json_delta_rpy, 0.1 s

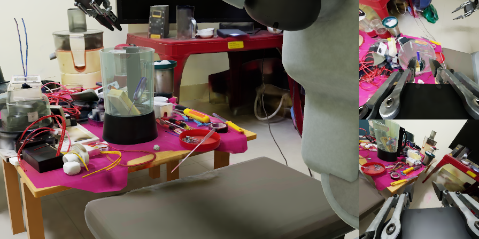R 468 -286 192, 84 39 -39, 54 -73 43, 49. L 627 194 315, 12 -69 -71, -97 -24 7, 33. Camera -410 625 398, 82 -50 -29, -52 -85 0

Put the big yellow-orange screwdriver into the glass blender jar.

{"right": {"position": {"x": 3.5, "y": 3.8, "z": -1.6}, "rotation": {"roll": -2.0, "pitch": 0.0, "yaw": 1.6}, "grip": 0.47}, "left": {"position": {"x": -5.8, "y": 12.2, "z": 0.7}, "rotation": {"roll": -1.3, "pitch": -0.8, "yaw": 1.3}, "grip": 0.36}}
